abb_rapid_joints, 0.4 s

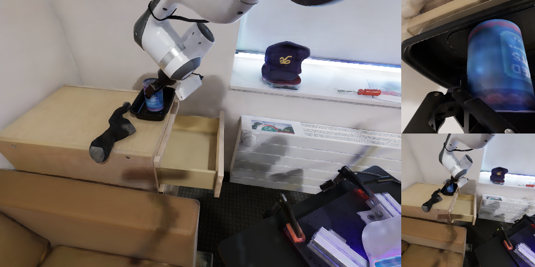R joints 28 57 -6 -81 83 168 -89, 772 286 72, 52 37 -77, -58 81 0, 73. Camera 67 422 480, 67 -34 -66, -42 -91 5
MoveAbsJ [28.1,57.3,-6.1,-80.8,82.8,168.4,-89.0], vmax, fine, tool0;
g_MoveTo 72.9;

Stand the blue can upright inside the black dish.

MoveAbsJ [28.1,57.6,-5.8,-80.7,83.4,168.6,-89.8], vmax, fine, tool0;
g_MoveTo 89.3;
